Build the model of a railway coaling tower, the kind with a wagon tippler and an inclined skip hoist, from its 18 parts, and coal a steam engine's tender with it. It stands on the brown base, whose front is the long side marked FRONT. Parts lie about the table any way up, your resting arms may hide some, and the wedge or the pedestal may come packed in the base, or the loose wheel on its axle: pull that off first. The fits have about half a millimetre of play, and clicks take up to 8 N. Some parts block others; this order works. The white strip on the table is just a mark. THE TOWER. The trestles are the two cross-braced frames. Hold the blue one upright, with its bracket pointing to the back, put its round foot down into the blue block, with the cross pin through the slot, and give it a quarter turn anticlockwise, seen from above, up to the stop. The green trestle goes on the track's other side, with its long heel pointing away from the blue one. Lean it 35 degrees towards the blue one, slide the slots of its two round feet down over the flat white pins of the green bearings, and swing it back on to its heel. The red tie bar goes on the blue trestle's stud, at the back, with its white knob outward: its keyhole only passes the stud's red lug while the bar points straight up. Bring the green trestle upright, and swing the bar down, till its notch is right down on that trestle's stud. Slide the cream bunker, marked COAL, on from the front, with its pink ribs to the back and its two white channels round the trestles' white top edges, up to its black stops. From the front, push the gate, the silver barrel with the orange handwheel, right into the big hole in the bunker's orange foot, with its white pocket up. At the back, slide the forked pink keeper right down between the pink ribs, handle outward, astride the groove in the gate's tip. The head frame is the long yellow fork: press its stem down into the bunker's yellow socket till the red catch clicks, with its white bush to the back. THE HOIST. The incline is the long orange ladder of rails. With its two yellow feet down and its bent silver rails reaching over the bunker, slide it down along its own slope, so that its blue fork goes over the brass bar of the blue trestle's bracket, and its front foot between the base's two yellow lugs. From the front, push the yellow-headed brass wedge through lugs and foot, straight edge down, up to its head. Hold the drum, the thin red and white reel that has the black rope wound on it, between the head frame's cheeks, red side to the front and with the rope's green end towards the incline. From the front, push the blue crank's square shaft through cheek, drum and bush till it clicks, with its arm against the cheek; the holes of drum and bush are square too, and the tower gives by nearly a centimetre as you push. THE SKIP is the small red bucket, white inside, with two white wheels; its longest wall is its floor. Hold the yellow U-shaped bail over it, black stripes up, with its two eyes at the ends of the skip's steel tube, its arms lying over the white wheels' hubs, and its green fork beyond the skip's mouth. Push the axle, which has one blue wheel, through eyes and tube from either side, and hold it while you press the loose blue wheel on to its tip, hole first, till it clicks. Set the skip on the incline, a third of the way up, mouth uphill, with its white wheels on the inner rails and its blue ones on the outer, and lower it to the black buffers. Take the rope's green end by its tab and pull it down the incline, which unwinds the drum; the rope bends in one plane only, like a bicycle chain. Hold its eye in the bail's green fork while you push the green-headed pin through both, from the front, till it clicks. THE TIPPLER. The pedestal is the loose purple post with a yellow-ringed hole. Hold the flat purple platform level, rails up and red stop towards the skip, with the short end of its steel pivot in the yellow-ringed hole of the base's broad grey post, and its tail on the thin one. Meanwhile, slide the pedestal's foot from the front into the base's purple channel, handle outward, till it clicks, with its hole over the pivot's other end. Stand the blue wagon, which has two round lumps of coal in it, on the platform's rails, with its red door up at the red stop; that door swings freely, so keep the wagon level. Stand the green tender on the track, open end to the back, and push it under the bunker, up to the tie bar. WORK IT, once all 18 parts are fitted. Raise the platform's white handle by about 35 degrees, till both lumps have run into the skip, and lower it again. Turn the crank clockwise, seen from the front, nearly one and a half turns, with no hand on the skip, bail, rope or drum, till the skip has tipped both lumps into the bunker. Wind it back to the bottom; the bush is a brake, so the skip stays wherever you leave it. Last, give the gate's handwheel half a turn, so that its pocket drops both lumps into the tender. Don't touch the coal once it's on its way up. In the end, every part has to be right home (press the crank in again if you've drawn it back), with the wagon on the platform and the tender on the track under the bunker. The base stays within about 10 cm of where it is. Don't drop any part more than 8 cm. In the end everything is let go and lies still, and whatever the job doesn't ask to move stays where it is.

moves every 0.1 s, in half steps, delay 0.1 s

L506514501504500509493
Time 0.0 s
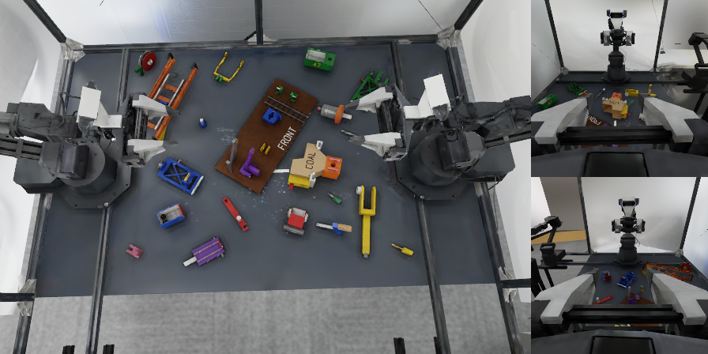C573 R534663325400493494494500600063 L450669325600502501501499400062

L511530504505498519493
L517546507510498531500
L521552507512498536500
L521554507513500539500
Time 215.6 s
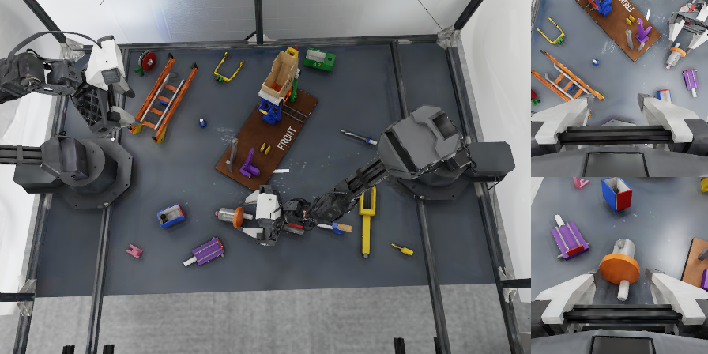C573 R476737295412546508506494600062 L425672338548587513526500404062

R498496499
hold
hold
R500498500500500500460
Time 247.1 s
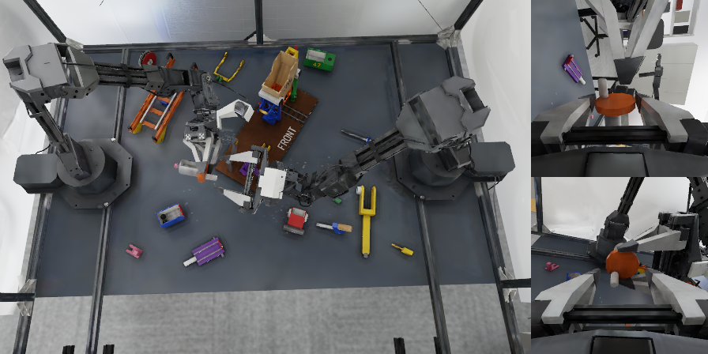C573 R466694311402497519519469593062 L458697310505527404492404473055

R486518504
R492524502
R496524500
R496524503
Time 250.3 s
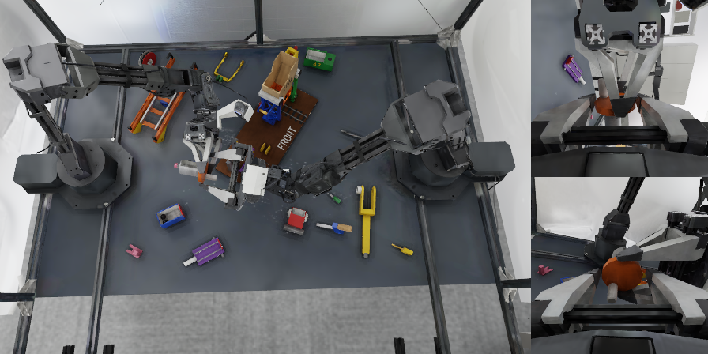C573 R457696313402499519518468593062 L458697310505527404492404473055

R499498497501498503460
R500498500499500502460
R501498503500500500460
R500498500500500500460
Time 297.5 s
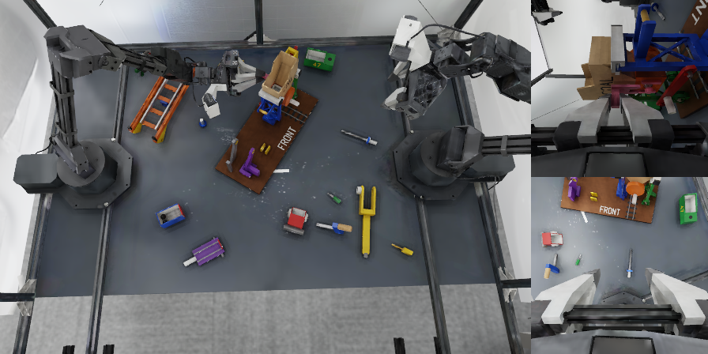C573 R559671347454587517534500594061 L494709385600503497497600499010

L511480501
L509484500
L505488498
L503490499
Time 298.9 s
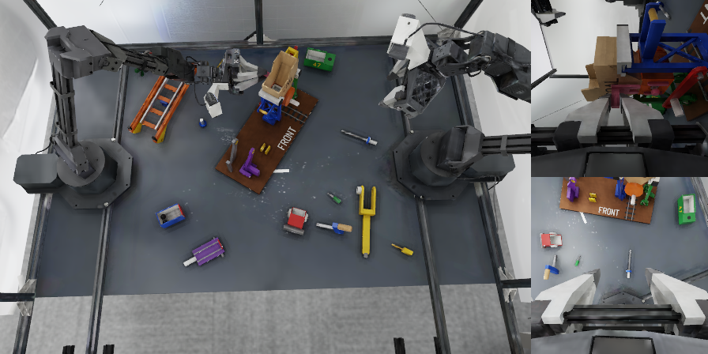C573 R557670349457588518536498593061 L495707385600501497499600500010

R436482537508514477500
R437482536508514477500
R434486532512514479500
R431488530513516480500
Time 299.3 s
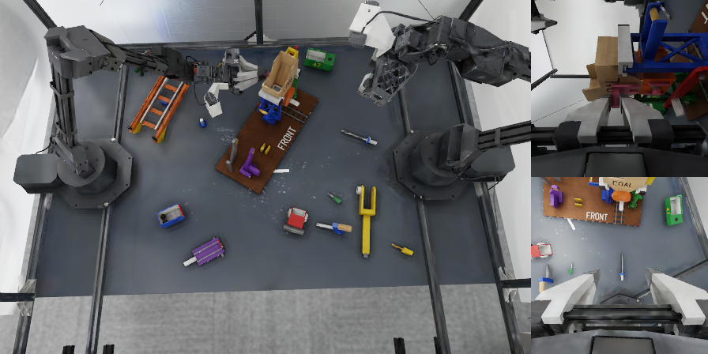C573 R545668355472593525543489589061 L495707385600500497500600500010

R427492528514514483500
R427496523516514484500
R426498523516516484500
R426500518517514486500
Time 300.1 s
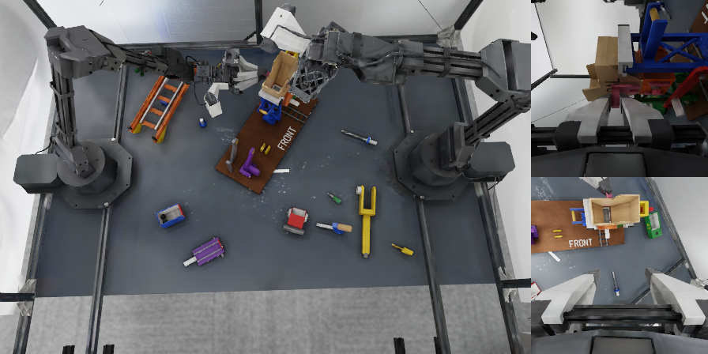C573 R517672361497589545553464577061 L495707385600500497500600500010

R431514500524514495500
R433514497524514495500
R435514493523514497500
R445512492522512498500
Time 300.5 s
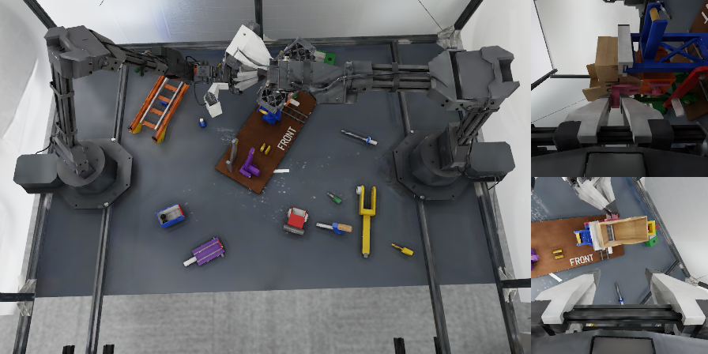C573 R503678360505583556556452567061 L495707385600500497500600500010

R456510493521510500500
R465504492517508503500
R480494495512506502500
R486490497511506504500
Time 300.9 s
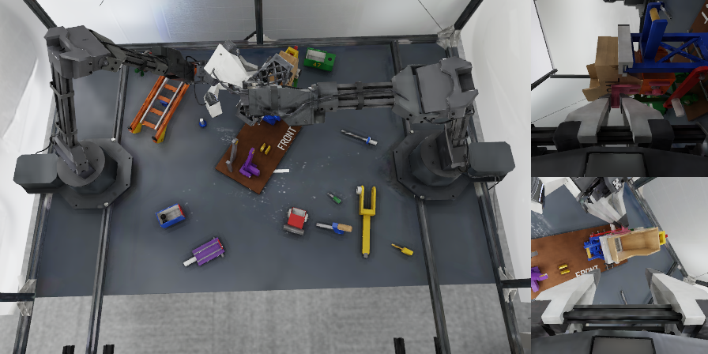C573 R496683358509578562557445560061 L495707385600500497500600500010

R488488498510506506500
R489488499510506506500
R492486498509504505500
R492484498509504505500
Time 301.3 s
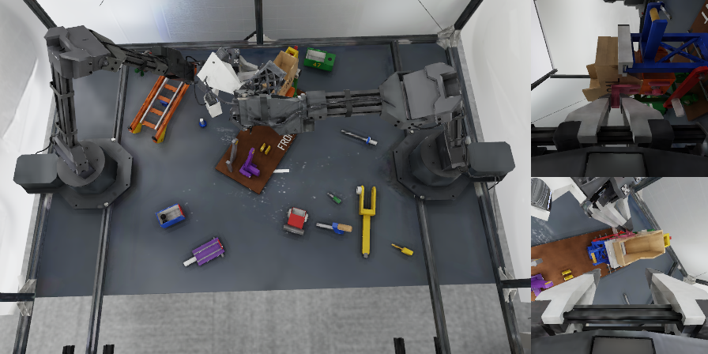C573 R493686358511575565559442557061 L495707385600500497500600500010

R493482496509504505500
R495482497509504505500
R497480498509504505500
R500476500506504506500
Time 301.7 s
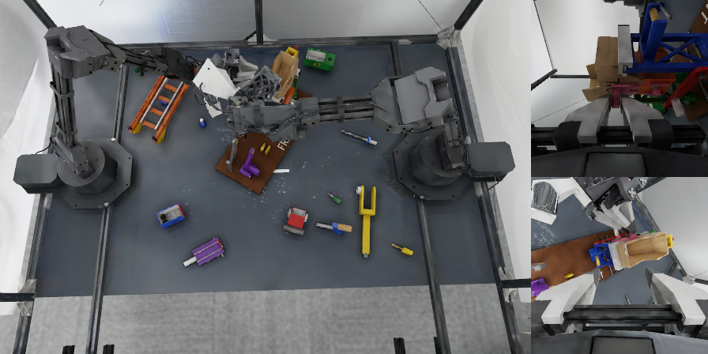C573 R491688357512573568559440554061 L495707385600500497500600501010

R503476502503502506500
R504472505503502506500
R507472504503502506500
R507472504503502506500
R507472504503502506500
R507474504502502505500
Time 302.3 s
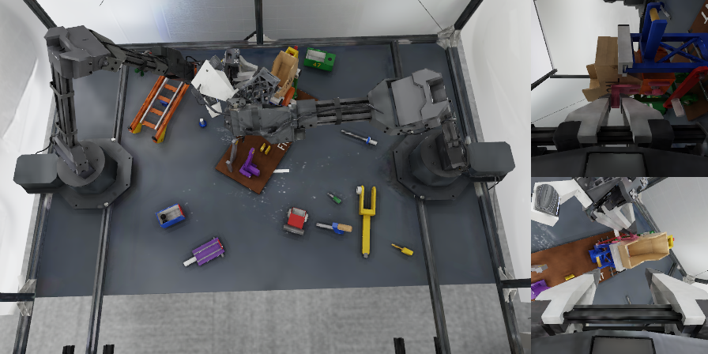C573 R490688357512572568560440553061 L495707385600501497499600501010

R506476501
R506482501
R502488501
R501494498
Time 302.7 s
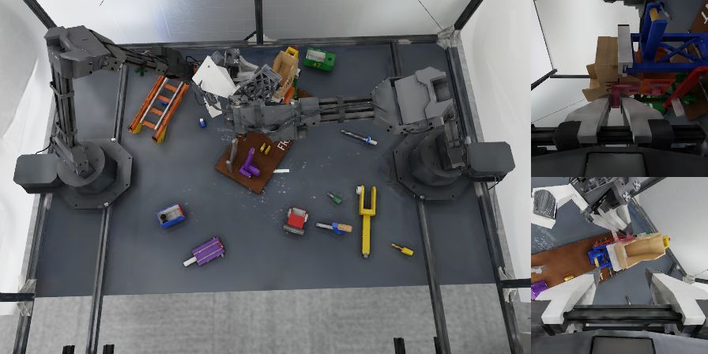C573 R491685357511572569561441553061 L495707385600501497499600501010

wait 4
L500506500
L500512500
L500510500
L500512500
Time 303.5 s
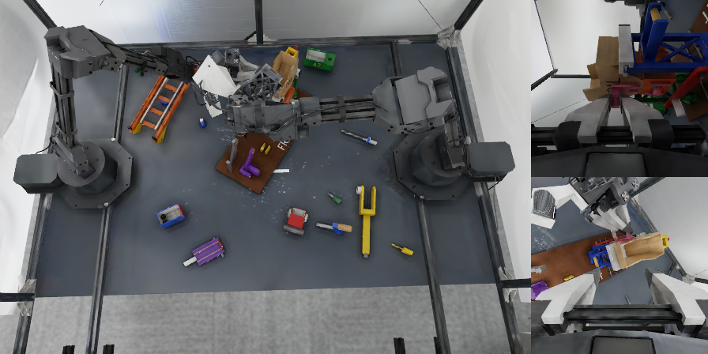C573 R491685357511572569561441553061 L495707385600500497500600501010

L500512500
L500514500
L500514500
L500512500
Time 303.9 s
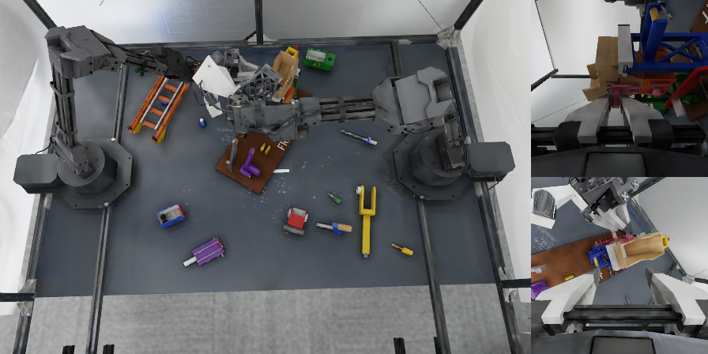C573 R491685357511572569561441553061 L495708385600500497500600501010

L500506500
hold
hold
hold
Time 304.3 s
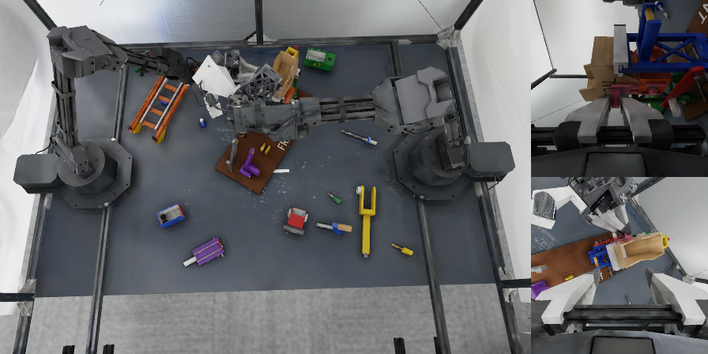C573 R491685357511572568561441553061 L495708385600500497500600500010

hold
L500504500500498500490
L502506501
L501506498
L502504497
L503500495
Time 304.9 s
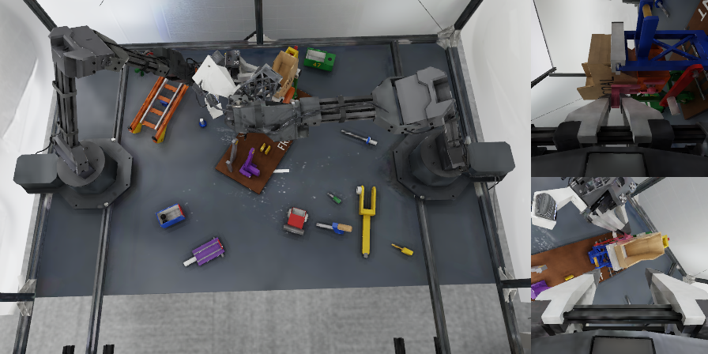C573 R491685357511572568561441553061 L495709385600500499500600501010

L501500494
L501500494
L500500496
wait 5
L501500498
L502502497
hold
hold
hold
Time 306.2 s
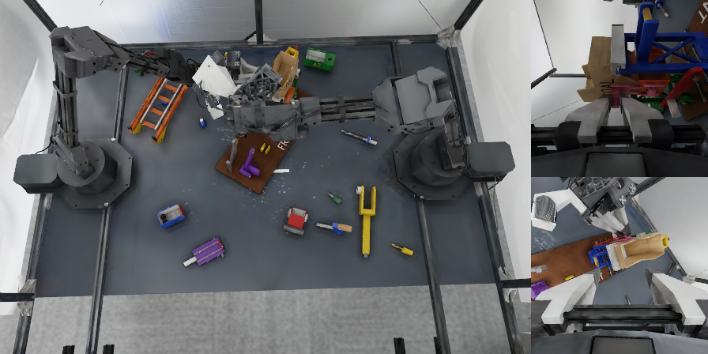C573 R491685357511572568561441553061 L496709385600500498500600501010

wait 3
L500504500
L498506499
L501508498
L500508500
L500508500
L500508500
L500508500
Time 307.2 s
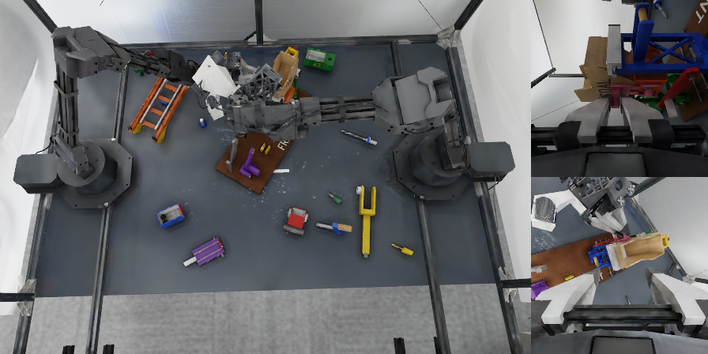C573 R491685357511572568561441553061 L496710385600500498500600501010

L500508500
L500508500
L500508500
L500510500
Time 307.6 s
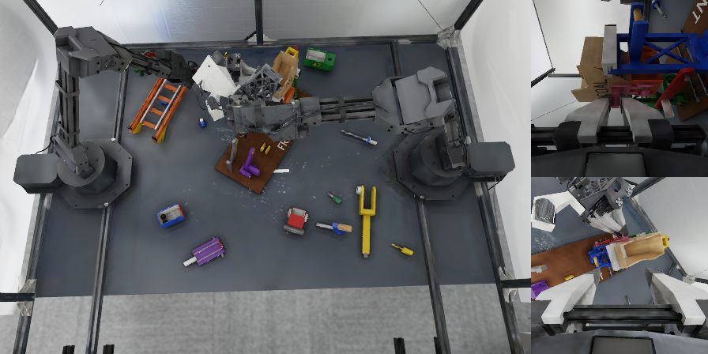C573 R491685357511572568561441553061 L496712384600500498500600501010

L502510501
L502510501
L502510501
L502512501
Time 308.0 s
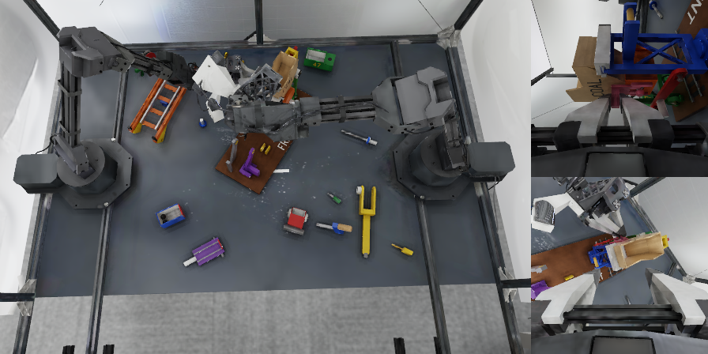C573 R491685357511572568561441553061 L495714384600501498499600500010

L501514503
L502508501
L501504503
L502506501
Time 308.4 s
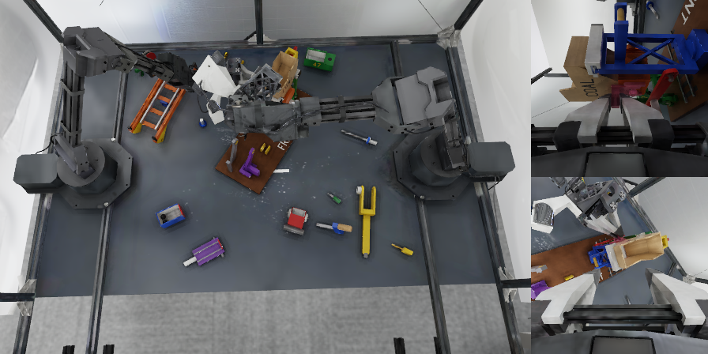C573 R491685357511572568561441553061 L495716384600501499499600500010

L503504504
L503506502
L503506502
L502506501
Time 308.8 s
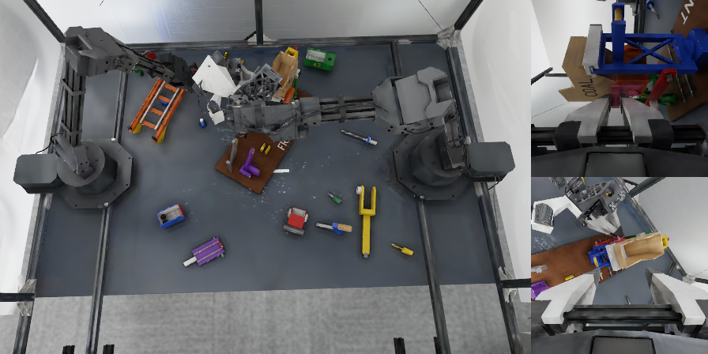C573 R491685357511572568561441553061 L496716384600500499500600500010

L503506499
L500506500
L500506500
L502506501
L501504498
L500500500
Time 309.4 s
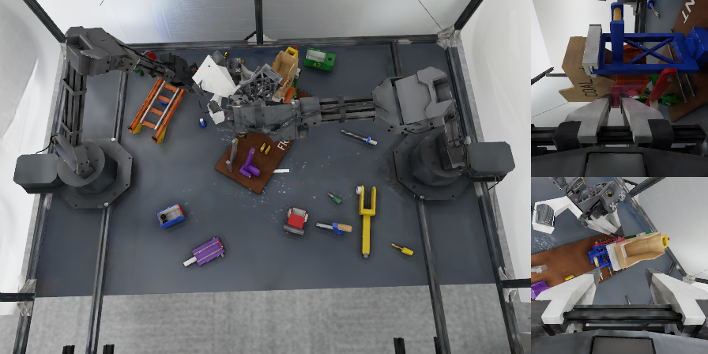C573 R491685357511572568561441553061 L496716385600499499501600501010

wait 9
L500498500500500500514
L500498500500500500509
L500498500500500500506
L500496500
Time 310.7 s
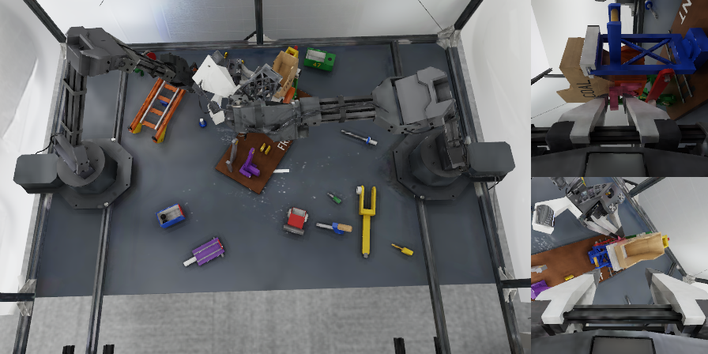C573 R491685357511572568561441553061 L496717384600500498500600501019

L499496502
L499496502
L501496503
L499496502
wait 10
R509514484493500505500 L486498501
R518526464485500510500 L472498501
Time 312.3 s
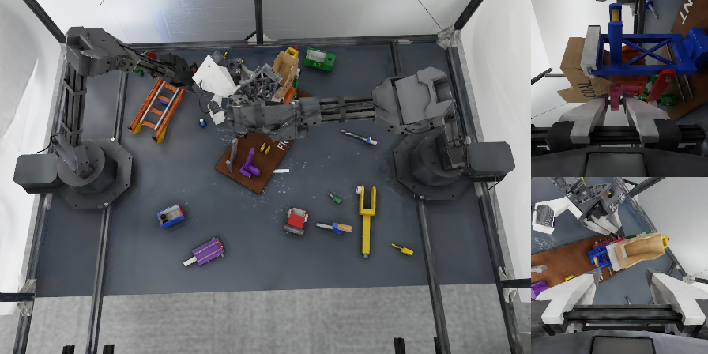C573 R491685357510573568562442553061 L496717384600500498500600500019

R529538448477502512500 L462494511498496503500
R538546436473504515500 L458486522497492505500
R539546439474504513500 L459486528498488508500
R542544441474506510500 L474482534494484510500
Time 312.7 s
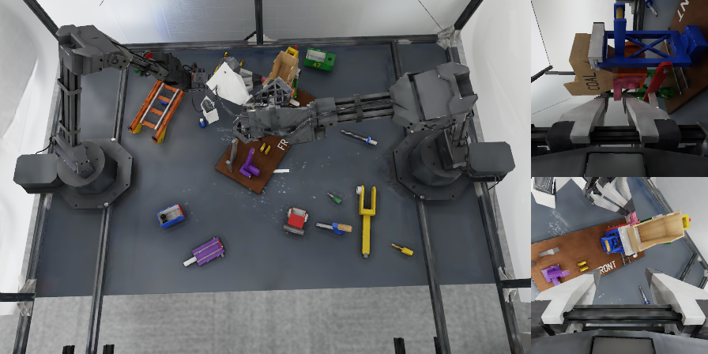C573 R497691347504582557568456559061 L490715386600502502498600500019

R548546442472508509500 L486476538490480513500
R548548442475508509500 L492472543489476515500
R551546441475510509500 L490472543488474514500
R554548441474512506500 L487470543488474514500
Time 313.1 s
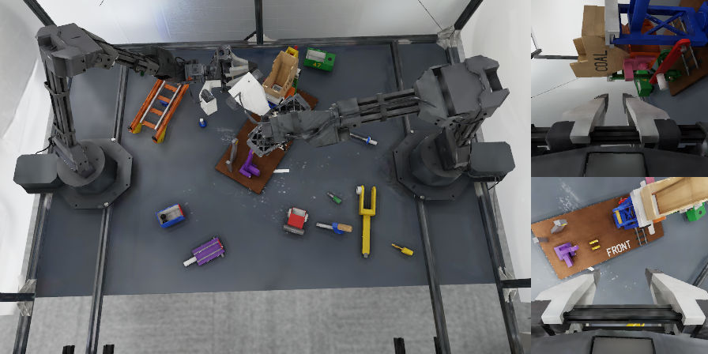C573 R504697338500590543574471561061 L488710393598510514491599494019

R555548443475514504500 L486470538487474511500
R558548445473516503500 L482470536485474510500
R561546445473516503500 L480468535485474510500
R559546448476516502500 L481470530485476510500
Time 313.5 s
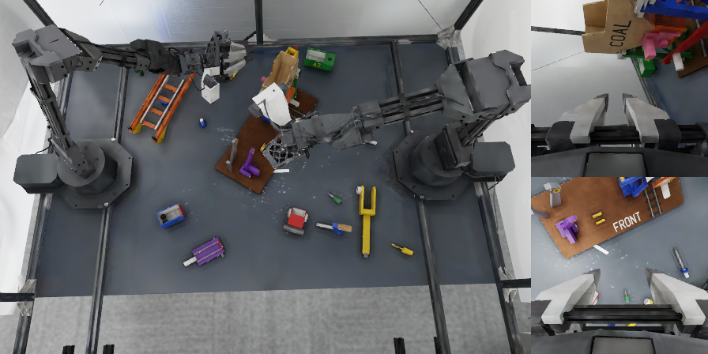C573 R514702329498596529581485557061 L485704401594518529486598485019

R562546450477518501500 L478470527484476507500
R565548449475520500500 L476470523483474506500
R560544454478518499500 L477470521484476505500
R564546456476520498500 L472472517482476504500
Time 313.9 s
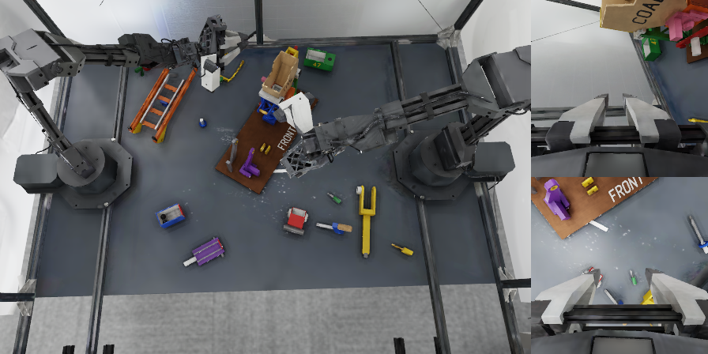C573 R523707321497599516587495548061 L480698406588524541486595474019

R569546454477522496500 L468470516480474503500
R562544459480520495500 L472472514482476504500
R565544461478522494500 L469472510481476501500
R570546461476526494500 L466472508478474502500
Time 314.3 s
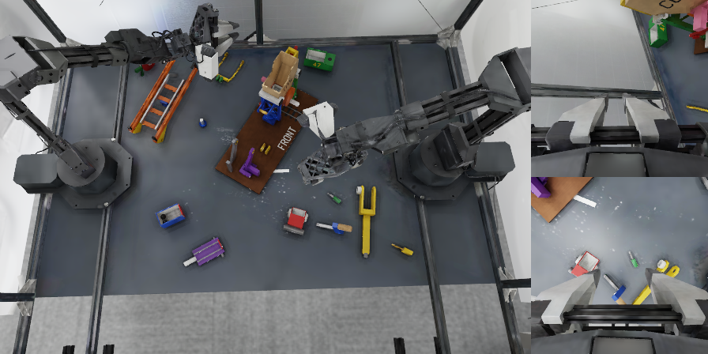C573 R534711314496600503593503537061 L475692409580530551490592462019

R562542466482522492500 L469474506481478501500
R564544467482524492500 L466476504479476500500
R571548467480528491500 L461474501478474499500
R561542472483524490500 L470478500481480496500
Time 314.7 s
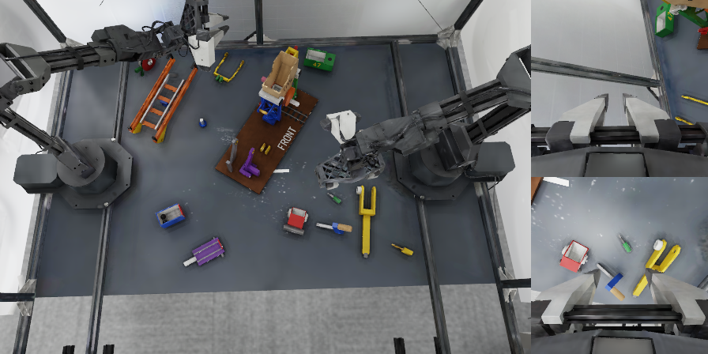C573 R544716309495600491597507521061 L468687410572537559497586450019

R563542473484526488500 L466480495480478498500
R572548474482530488500 L457480492476474498500
R560542479486522488500 L466486490480480498500
R563546482484526487500 L464486487479478497500
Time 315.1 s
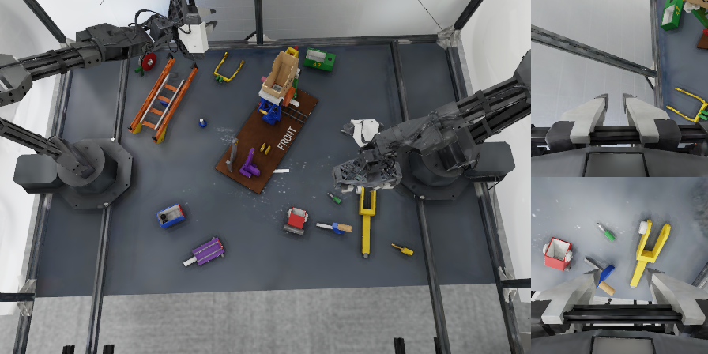C573 R552719305494598483599507507061 L462683409566542563505581441019

R571552480483532486500 L454486484474474497500
R556544486487524486500 L465488489486480501500
R538556485493514487500 L462488486486482504500
R526572482498510487500 L456488476478480502500
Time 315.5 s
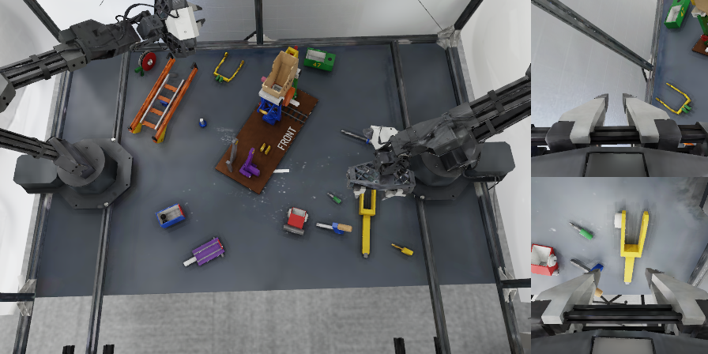C573 R560724302493597475600506493061 L454679406558548566518571432019

R523562488500506488500 L446486465471474498500
R519542495500504488500 L445488460466472495500
R518528501500504488500 L444492453466474495500
R519526504501502487500 L444494448464474494500
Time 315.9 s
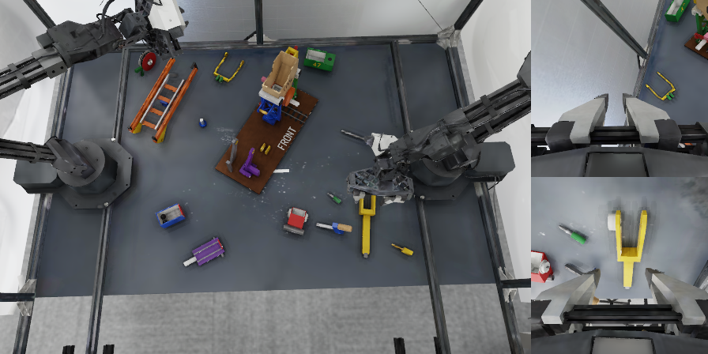C573 R560729300492596474599506490061 L443674399549558565534556424019

R519524504502502488500 L445498442463476496500
R519524504502502488500 L446500440463476496500
R514518503502502492500 L465504460475484500500
R506510501 L468508459475486500500
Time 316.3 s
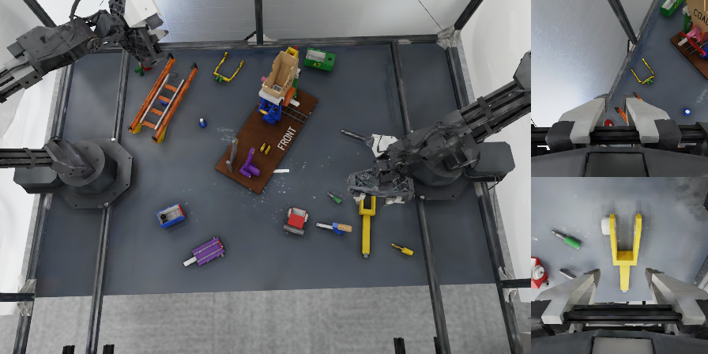C573 R562731300496597475599502490061 L434672389544567560548539421019

R504504500 L462508449473484499500
L468508455475488500500
L467508452474488501500
L462510445471486502500
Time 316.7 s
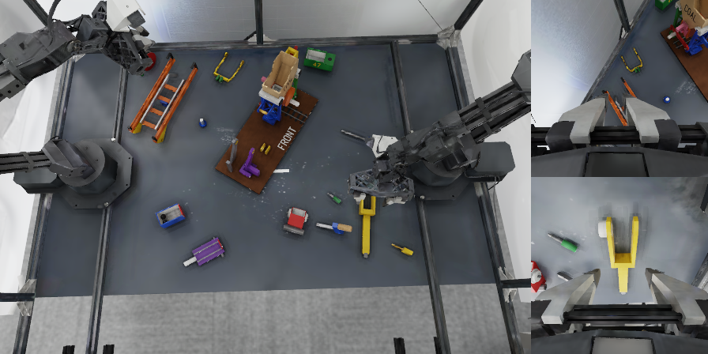C573 R562732300496597475599501489061 L427671380542574553556525421019

L467508449474488501500
L468510447474490501500
L468512450476490502500
L471512454477490503500
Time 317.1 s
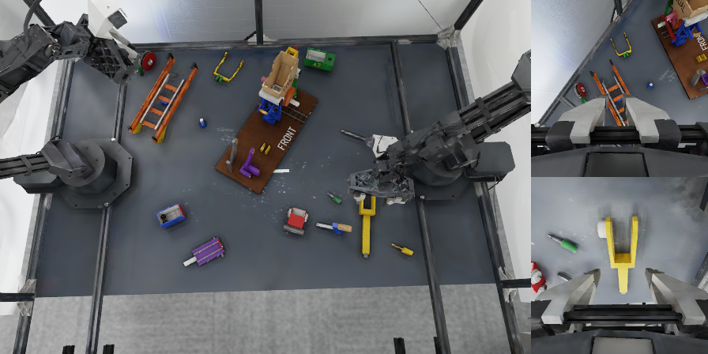C573 R562732300496597475599501489061 L421670371540579546562514422019

L478512462479494504500
L488514477485496506500
L490514485487496507500
L490514485489498508500
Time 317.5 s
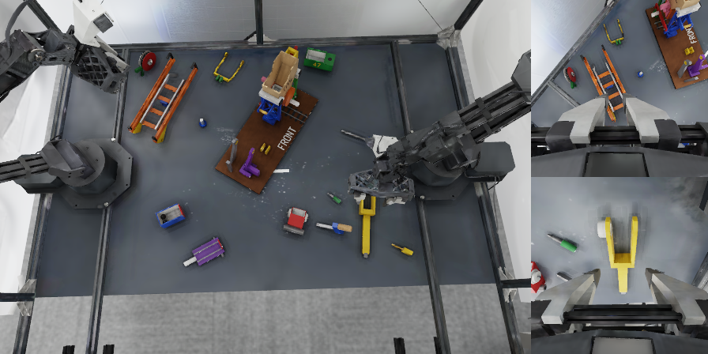C573 R563732300496597475599501489061 L417670363540583540565505424019

L490514485489498508500
L492512489490498506500
L494514490490498506500
L496514491492498507500
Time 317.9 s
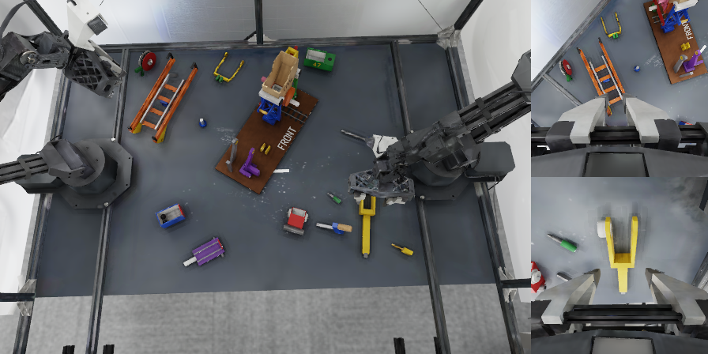C573 R563732300497597475599501489061 L415670360540584537566502425019

L495512493492498507500
L497512494492498507500
L498512499493498508500
L501512503493500508500
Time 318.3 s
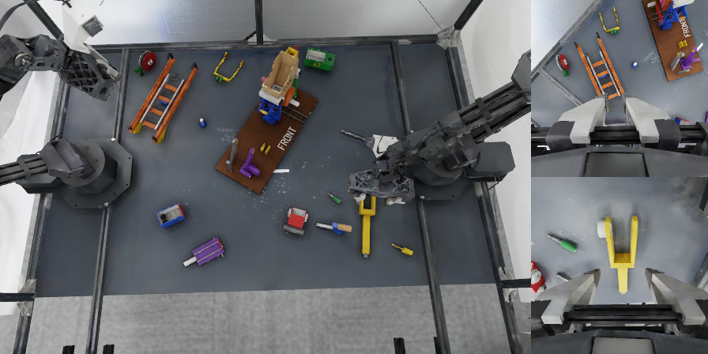C573 R563732300497597475599501489061 L413670358540585535567499426019

L504512505496500507500
L503512506496500507500
L502512508498500508500
L504512509496500507500
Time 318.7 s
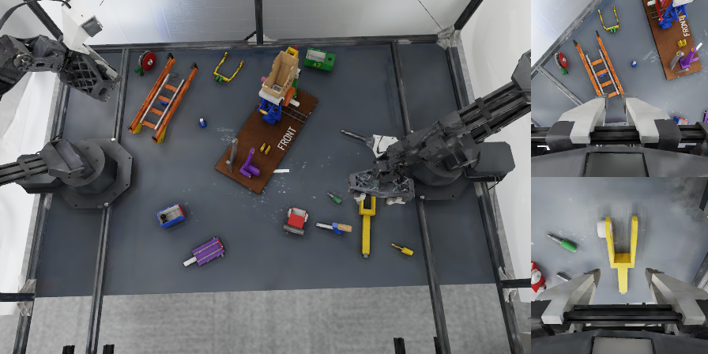C573 R563732300497597475599501489061 L413671358539585535567499426019

L503510506497500505500
L503506504
hold
hold
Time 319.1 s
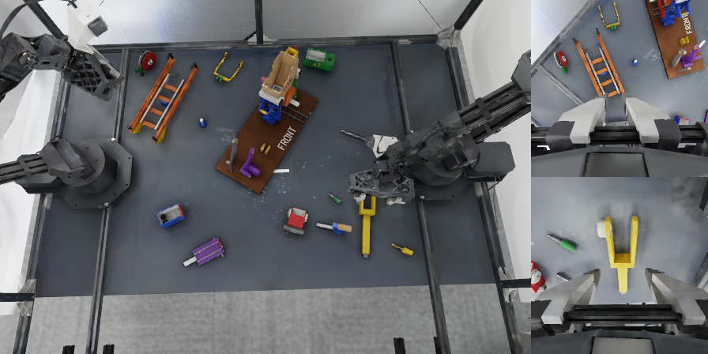C573 R563732300497597475599501489061 L414672358537587534567500426019

hold
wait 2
R499512497
R497524496
R499534493
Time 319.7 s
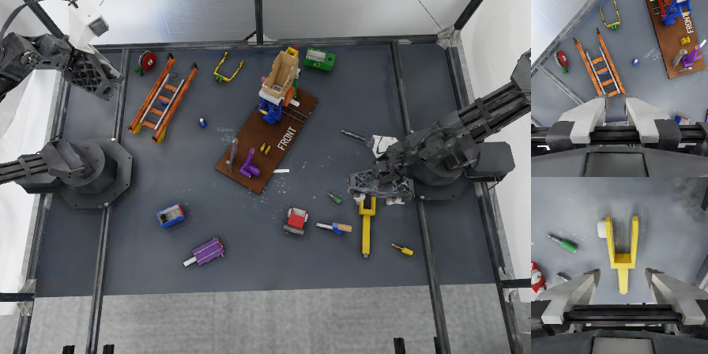C573 R562733300496597475599501488061 L414672358537587534568500426019

R499532493
R499530493
R502524497
R502520497
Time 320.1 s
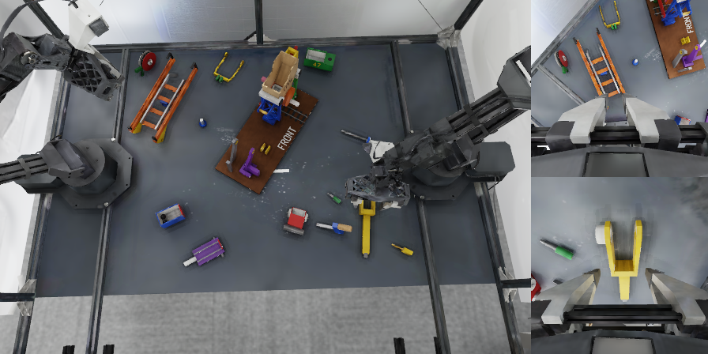C573 R562738299496597475599501488061 L414672358537587534568500426019

R500518496
R503520495
R504520497
R504518497
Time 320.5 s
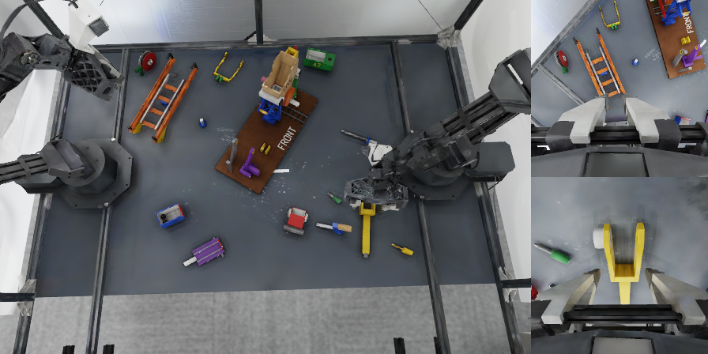C573 R562741298496597475599501488061 L414672358537587534568500426019

R503512499
R503508499
R503504499
R504504500
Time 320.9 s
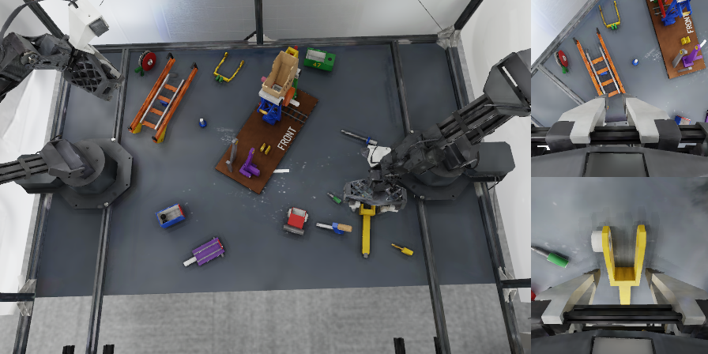C573 R562742297496597475599501488061 L414672358537587534568500426019

R503504502
hold
R503502502
hold
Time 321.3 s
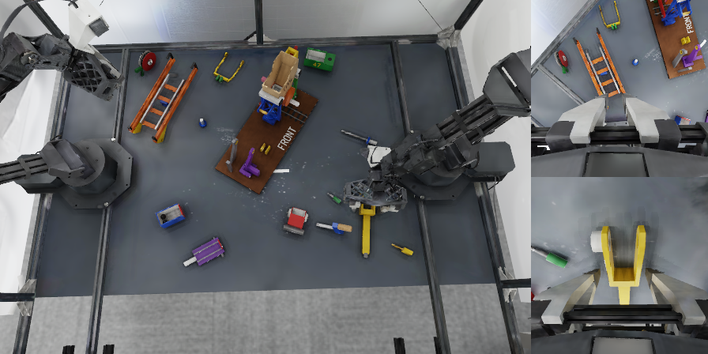C573 R562742297496597475599501489061 L414672358537587534568500426019

hold
R500500500501500498460
R500500500501500498460
R500500500500500500460
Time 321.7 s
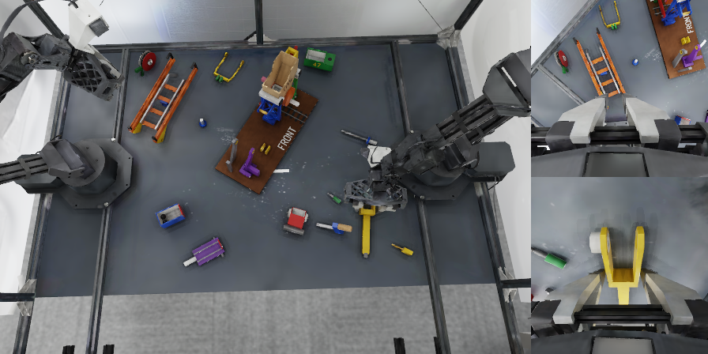C573 R562743298497597475599500489038 L414672358537587534568500426019

R498498499500500500463
R498498499500500500463
R498498499500500500463
hold
